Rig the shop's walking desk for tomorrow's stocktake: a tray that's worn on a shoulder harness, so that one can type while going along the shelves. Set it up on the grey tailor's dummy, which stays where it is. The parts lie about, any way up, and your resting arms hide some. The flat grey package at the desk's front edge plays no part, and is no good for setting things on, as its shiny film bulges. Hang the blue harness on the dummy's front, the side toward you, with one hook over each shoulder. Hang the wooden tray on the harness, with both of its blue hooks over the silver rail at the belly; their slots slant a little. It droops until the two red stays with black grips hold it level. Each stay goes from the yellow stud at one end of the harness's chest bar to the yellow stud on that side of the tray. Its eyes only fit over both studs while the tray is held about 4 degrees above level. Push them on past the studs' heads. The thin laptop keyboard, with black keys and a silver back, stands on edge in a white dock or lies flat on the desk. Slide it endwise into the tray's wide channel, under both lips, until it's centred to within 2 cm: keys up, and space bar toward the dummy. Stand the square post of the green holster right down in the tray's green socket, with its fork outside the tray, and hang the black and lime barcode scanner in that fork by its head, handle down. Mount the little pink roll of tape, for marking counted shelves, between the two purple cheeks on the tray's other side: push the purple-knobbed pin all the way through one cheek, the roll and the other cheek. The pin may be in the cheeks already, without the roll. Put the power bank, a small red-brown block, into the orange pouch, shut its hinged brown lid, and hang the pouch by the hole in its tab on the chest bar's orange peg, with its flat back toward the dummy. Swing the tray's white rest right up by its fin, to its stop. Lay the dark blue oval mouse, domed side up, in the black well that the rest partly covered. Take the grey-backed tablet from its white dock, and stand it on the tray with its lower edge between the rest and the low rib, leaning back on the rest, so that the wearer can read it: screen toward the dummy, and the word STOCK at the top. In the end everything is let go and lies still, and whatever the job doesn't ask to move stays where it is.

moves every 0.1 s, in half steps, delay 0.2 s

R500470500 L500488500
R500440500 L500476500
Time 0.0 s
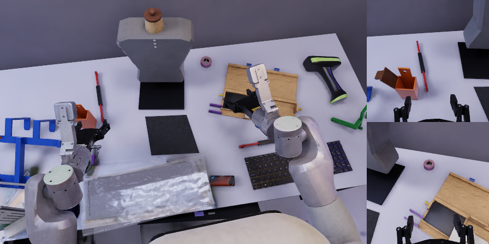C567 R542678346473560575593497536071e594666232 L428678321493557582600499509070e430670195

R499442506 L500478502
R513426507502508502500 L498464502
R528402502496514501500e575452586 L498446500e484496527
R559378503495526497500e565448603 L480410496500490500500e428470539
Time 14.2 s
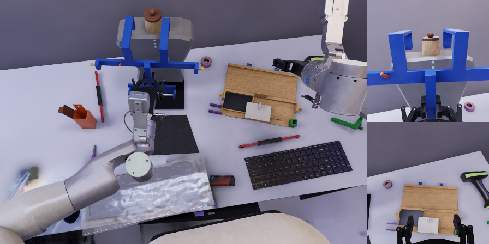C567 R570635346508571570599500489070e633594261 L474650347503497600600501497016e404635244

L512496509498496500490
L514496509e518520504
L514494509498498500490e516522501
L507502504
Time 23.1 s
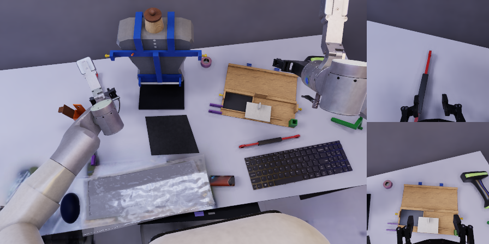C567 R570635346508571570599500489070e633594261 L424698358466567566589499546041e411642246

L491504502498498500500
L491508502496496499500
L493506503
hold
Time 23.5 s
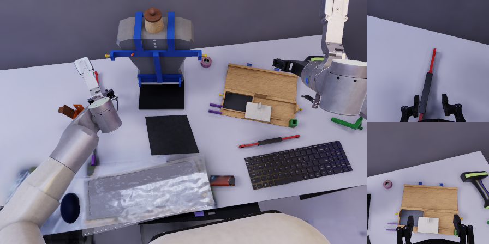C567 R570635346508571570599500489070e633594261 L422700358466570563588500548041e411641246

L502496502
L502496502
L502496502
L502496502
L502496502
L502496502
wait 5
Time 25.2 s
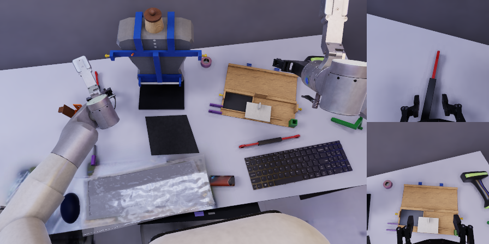C567 R570635346508571570599500489070e633594261 L419704362466570562587499549041e414642249

L495514511498500500460
L500504502498500500460
L502500500500500500473
L502502500500500500487
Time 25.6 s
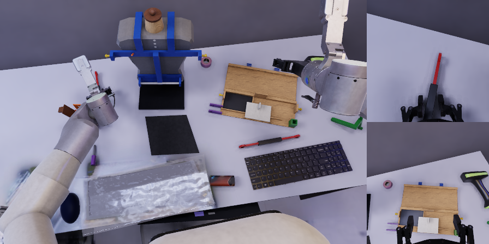C567 R570635346508571570599500489070e633594261 L417708365466571562587500549020e416642251

L500502500500500502487
L502502500500500502487
L502472500
L502444500
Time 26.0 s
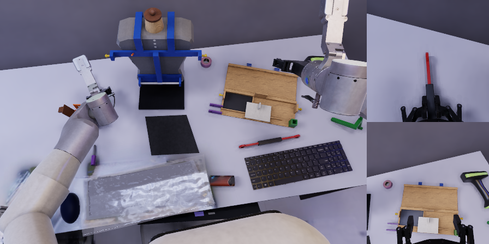C567 R570635346508571570599500489070e633594261 L417708365466571562587500549014e416641251

L499454504
L498484502
hold
L498504498
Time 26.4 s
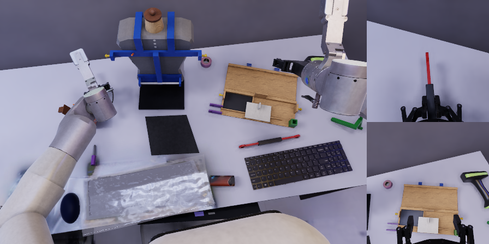C567 R570635346508571570599500489070e633594261 L418700365466571562587500549014e415640251

hold
hold
hold
hold
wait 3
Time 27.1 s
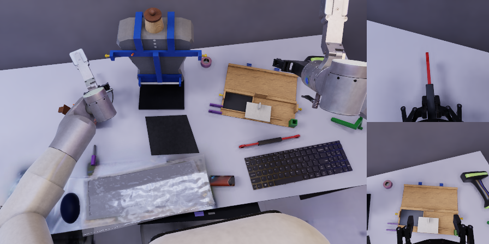C567 R570635346508571570599500489070e633594261 L417701365465571562587500549014e414640251

R498512508500494500460
R499522514498488500460
R504544519495480497468
R505556526497474497487
R507570522495470497500
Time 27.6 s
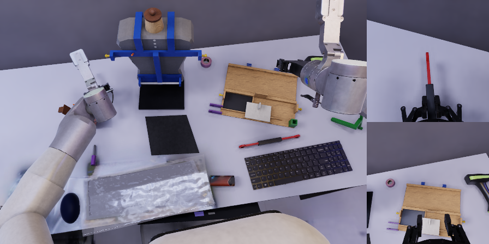C567 R568637348503571571600499497035e633595260 L418701365465571562587500549014e415640251

R508576518493466494500
R510550508495482495500
R509550506495482497500
R499558512497466495500
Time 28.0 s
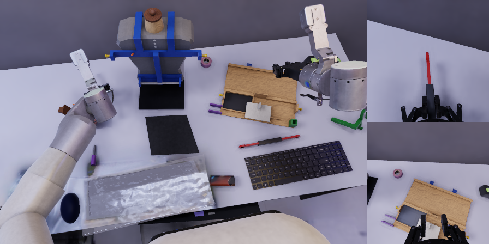C567 R568649353489572568598497519027e635596257 L418701365465571562587500549014e415640251

R512574511493464492500
R510572508493464494500
R510570508493466494500
R510568508493464492500
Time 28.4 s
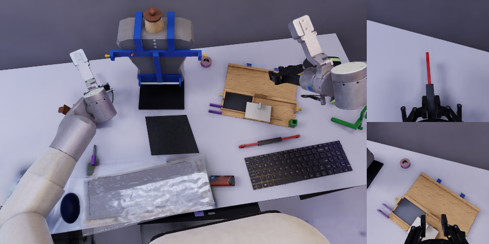C567 R567660356475574563590494543027e635597256 L418701365465571562587500549014e415640251

R508564508493464492500
R510562508493464494500
R510560508493464492500
R513558507493464492500
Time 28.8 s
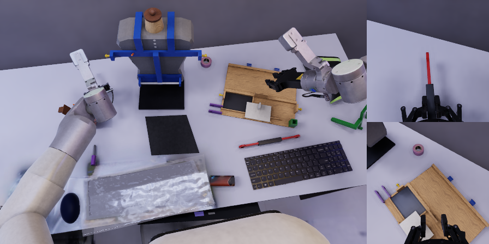C567 R568672357462577551574492567027e634598260 L418701365465571562587500549014e415640251

R509554506493464492500
R513552507492464490500
R507532504495480495500e484518525
R507528506497482495500e485520521
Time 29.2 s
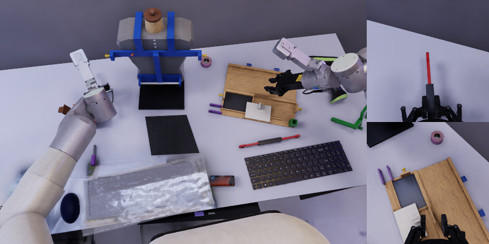C567 R570683358454581535552492585027e630599267 L418701365465571562587500549014e415640251

R504536499495476495500
R506534501495478495500
R502520500497488497500
R503518503498492498500
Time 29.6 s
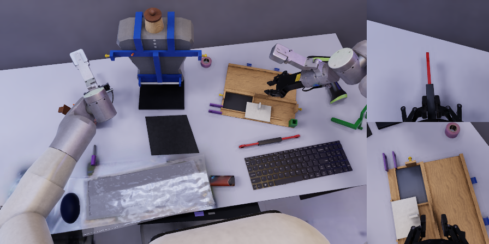C567 R571689359452584525537493593027e627602273 L418701365465571562587500549014e415640251

R502518500498488498500
R502520498497488495500
R502518500497488495500
R500518500497488497500
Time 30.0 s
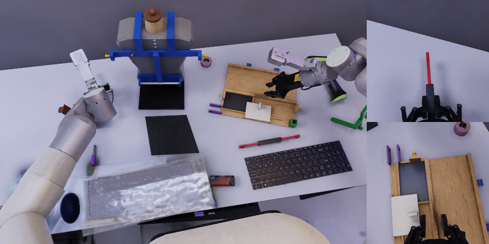C567 R572692359451585520529494596027e624603276 L418701365465571562587500549014e415640251

R502518500497488497500
R502514500498492498500
R500508500
R500504498
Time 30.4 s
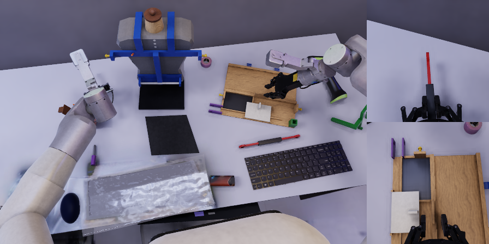C567 R572695359451586515521495598027e621604279 L418701365465571562587500549014e415640251

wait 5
R494518501
R489534504
R485536503
R485532503
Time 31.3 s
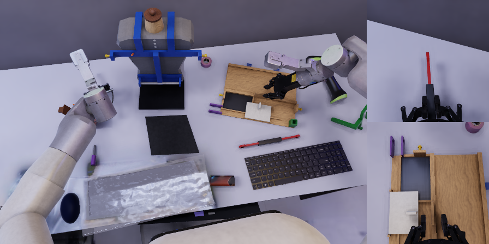C567 R572697360452586514520495598027e620605281 L418701365465571562587500549014e415640251

R485528505
R487526505
R491516502500500500472
R496506499500500500472
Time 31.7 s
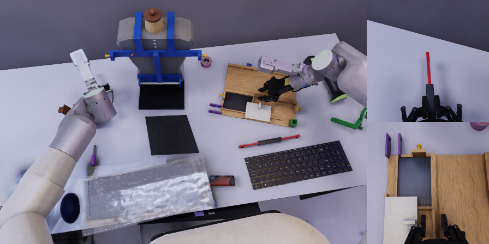C567 R569703361452586514520495598027e617608283 L418701365465571562587500549014e415640251

R500500500500500500484
R500500500500500500495
R500500500500500500495
R500500500500500500495
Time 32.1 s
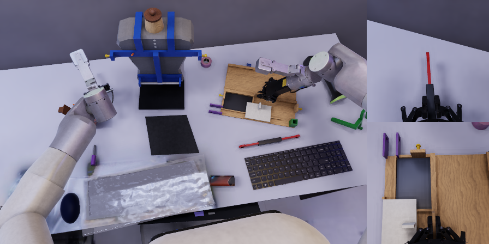C567 R568705361452586514520495598005e616609284 L418701365465571562587500549014e415640251

R500484500
R500470500
R499458504
R499454506
R497468505
R497484505
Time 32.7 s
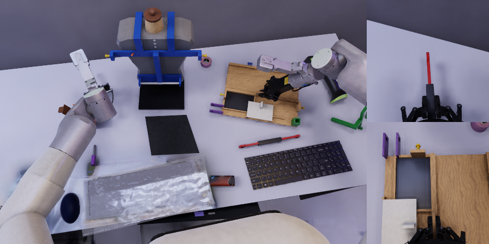C567 R568700360452587513519496598005e617607283 L418701365465571562587500549014e415640251

R497494503
R499494506
R499494504
R497494503
R497494503
R497494505
R499494506
R499494506
R499494504
R497494503
R497494503
R497494503
R499494504
R499494506
R499494504
R499494504
R497494503
R497494503
R497494503
R499494504
R499496504
R499498504
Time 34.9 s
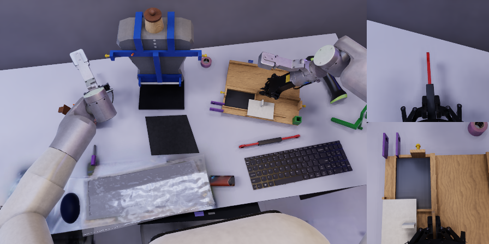C567 R568698360452587514519495598005e618606282 L418701365465571562587500549013e414640251

hold
R485492495 L504482501506506501490
R472486486 L510466500510510502490
R452476475503498503495 L513448495516516503490
R445472469 L518436492521520505490
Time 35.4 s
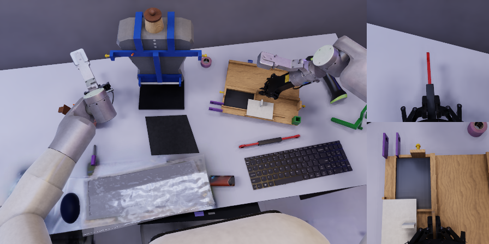C567 R567697360452587514520495598005e619605282 L419698365467569564589500546013e413639250

R457476474502496502495 L510452492516514503490
R457476472503496503495 L511462486514512503490
R452474467 L515456481516516503490
R442470456504496501495 L515454477516516503490
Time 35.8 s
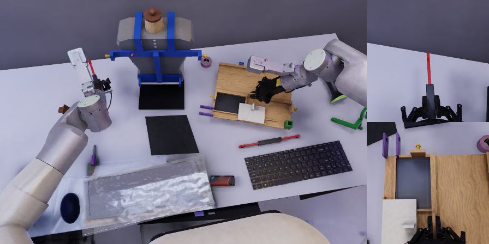C567 R558693354452586515519494598005e621603279 L422687364473559576593497536013e406638244

R457476472 L508468483511510505490
R460478469 L511472478511512505490e480502463
R455476461502498502495 L513466470516516503490e474498451
R445470453503496503495 L512462464518514502490
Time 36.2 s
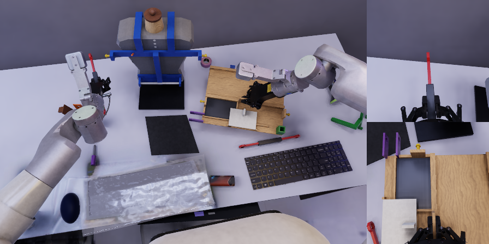C567 R549689347452586516517491598005e623602277 L425679361479550584596497526013e400636237

R462476467 L506474473512510503490
R463478465502496502495e506508491 L510474472512512503490
R458476460504496501495e506508493 L514464464515514505490
R448476448 L515462458517514506490
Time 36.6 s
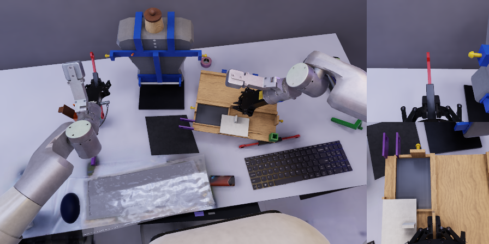C567 R540684339451586517516490598005e625601275 L428672355487540591599496516013e396635228

R462484459 L511476470512510503490
R457482470502494500495 L509476467512512503490
R445480469504494501495 L514464462515514505490
R431476462503492503495 L514462456515514505490
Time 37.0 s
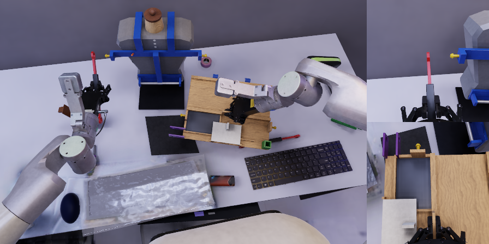C567 R532681331451585517514488598005e625602275 L431665349495529596600497507013e392631221

R451484473 L513476468512512503490
R449490481502494500495 L501494486
R436494482 L499502496
R422494473502492500495
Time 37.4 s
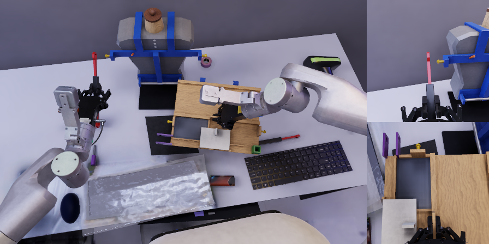C567 R522677326450585517511486598005e622603278 L434658342502519598600500498013e389627214

R444498477500492500495
R445500482500492500495e465524527
R436502486e456528533
R422502481502494500495
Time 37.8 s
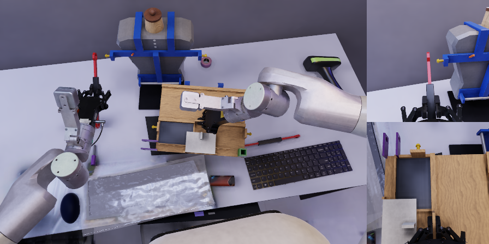C567 R510677322450585517507485599005e615605285 L434658342503519598600500497013e389627214

R444502484500494500495
R443502491500494500495
R434506500502496500495
R426504494502494500495
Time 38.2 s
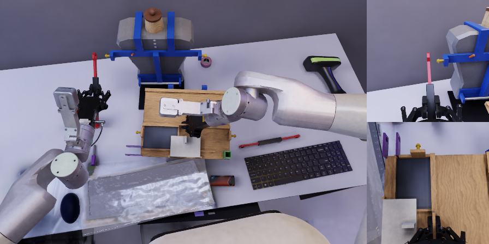C567 R498677320450585516504484599005e606609291 L433658342502519598600500497013e389627213

R444504494
R454506502
R461510510
R465510511e464492515
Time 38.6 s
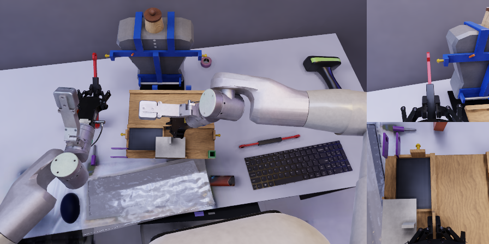C567 R486678320450585516501483598005e596611296 L433658342502519598600500497013e389627213

R470508508502498500495e470488514
R477504509
R480504508
R484504509
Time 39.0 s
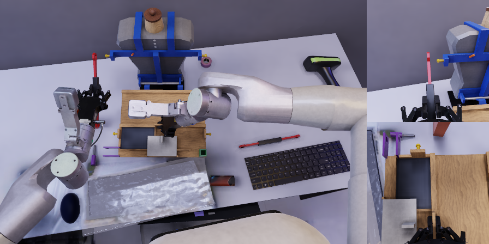C567 R480680321450585515501482598005e589611299 L433658342503519598600500497013e389627213

R484504507
R485504505
R485504505e482488506
R489504504e487486505
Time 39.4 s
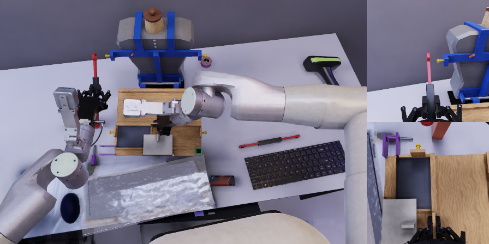C567 R477681322450585516500482598005e586611300 L433658342503519598600500497013e389627213

R497500505
hold
hold
hold
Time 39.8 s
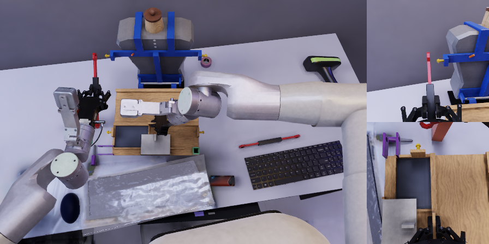C567 R475681323450585516500482598005e584609301 L433658342503519598600500497013e389627213

hold
R499500504
R501502504
R503506507
R502508511
R503508513
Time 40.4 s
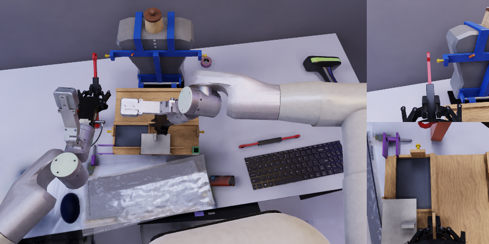C567 R475682323450585516500482598005e584609301 L433658342503519598600500497013e389627213

R503508513
R504508511
R504508511
R504508511
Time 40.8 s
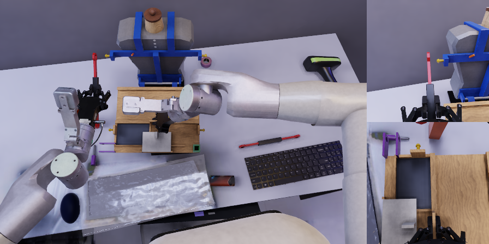C567 R476683326450585516500482598005e584609301 L433658342503519598600500497013e389627213

R502506511
R500508508
R500510508
R500512508
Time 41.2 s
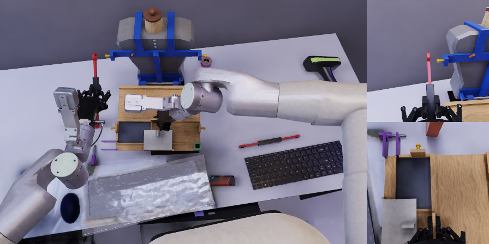C567 R477685328450585516501482598005e584609301 L433658342503519598600500497013e389627213

R500514508
R500514510
R499514512
R501508506
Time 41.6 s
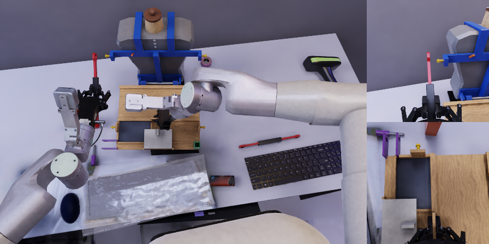C567 R476687329450585516500482598005e583610301 L433658342503519598600500497013e389627213

R502504502
R502504502
R502504502
R500500500
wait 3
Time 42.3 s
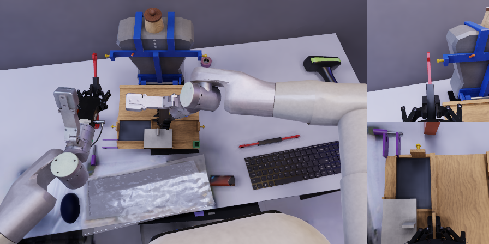C567 R476688330450585516500482598005e583610301 L433658342503519598600500497013e389627214

R500486500488500499495 L508508512
R500476502480500500495 L514516520
R501474506480500500495 L516516522498500502490
R499484504490500500495 L507510514
R499488504492500500495 L508504512
